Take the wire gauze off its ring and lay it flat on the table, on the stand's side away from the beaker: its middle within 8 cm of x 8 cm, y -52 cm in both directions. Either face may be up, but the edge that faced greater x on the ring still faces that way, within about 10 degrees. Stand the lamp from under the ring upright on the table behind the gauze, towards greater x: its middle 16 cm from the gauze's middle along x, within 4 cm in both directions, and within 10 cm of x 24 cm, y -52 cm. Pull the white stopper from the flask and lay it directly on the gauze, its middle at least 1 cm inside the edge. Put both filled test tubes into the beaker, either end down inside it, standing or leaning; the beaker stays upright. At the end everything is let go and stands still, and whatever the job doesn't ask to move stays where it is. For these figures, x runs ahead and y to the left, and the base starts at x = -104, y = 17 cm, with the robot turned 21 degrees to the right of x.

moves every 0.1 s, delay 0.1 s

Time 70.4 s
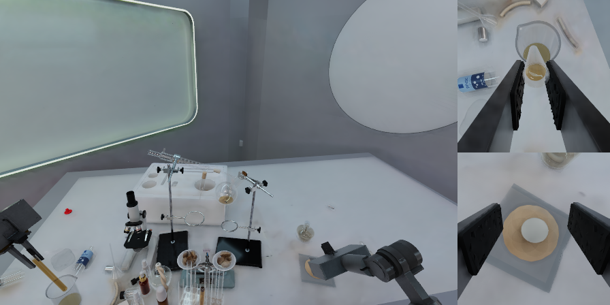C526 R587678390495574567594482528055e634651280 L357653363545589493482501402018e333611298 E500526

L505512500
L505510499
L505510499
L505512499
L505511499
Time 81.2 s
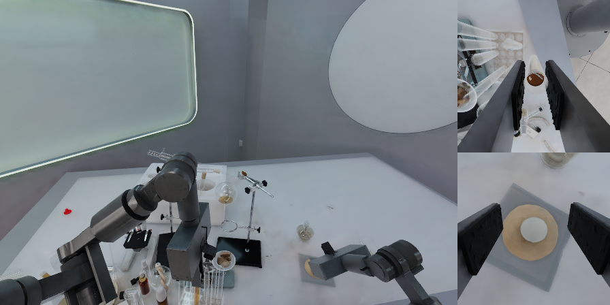C526 R587678390495574567594482527055e634651280 L481638341507599489482491402016e416607333 E500526

L432508507490503492500e423509496
L420503506491503489500e408506489
L416495503494503487500e404501481
L419488499497502487500e408495474
L429484495500501489500e421490471
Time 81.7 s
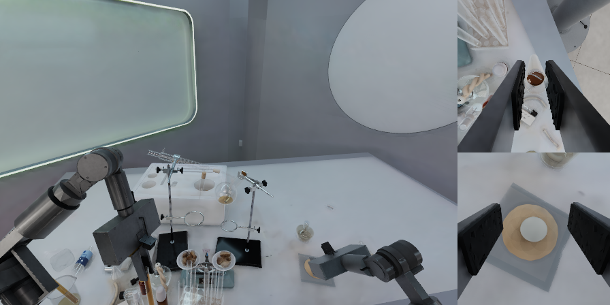C526 R587678390495574567594482528055e634651280 L444638344523594474472481406016e377609329 E500526

L445485494501501492500e440489474
L467490496501501495500e465492483
L488496498e487496493
L498499499
hold
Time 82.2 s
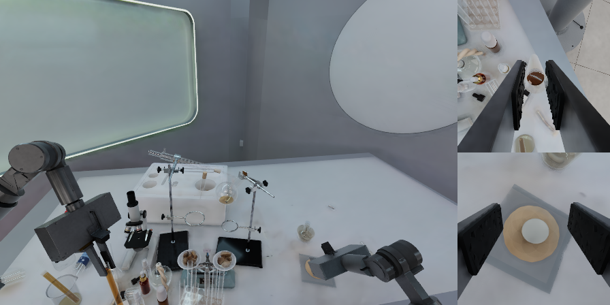C526 R587678390495574567594482528055e634651280 L424633343533591475469485406016e353605320 E500526

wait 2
L495501501e495499498
L483504503500499499500e482496490
L467508506501497498500e466491478
L451510508502495497500e452486467
L437509510504494497500e445479458
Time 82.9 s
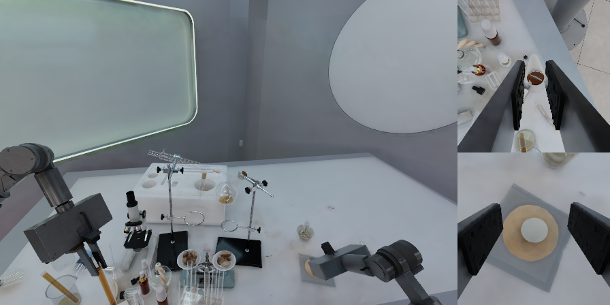C526 R587678390495574567594482527055e634651280 L413636346537590477470488405016e341601312 E500526

L428506510506494498500e444471452
L422501509507493500500e447464449
L420496508508493501500e454459448
L424492506509494502500e462458451
L433489504509495504500e472461457
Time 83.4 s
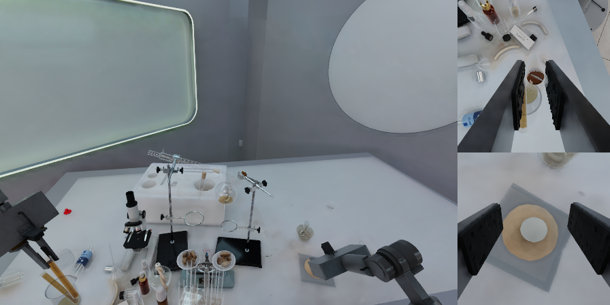C526 R587678390495574567594482528055e634651280 L377636351540591492479501402016e317587291 E500526

L448489502507497504500e481468467
L469493501504498503500e490480481
L488497500e496493492
L497499500
hold
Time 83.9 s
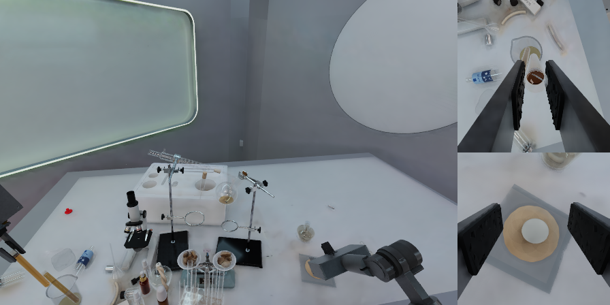C526 R587678390495574567594482528055e634651280 L359632353535593502483509402016e309575279 E500526

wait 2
L503505499
L505511498501500500500
L504511498
L503511499
L504513500
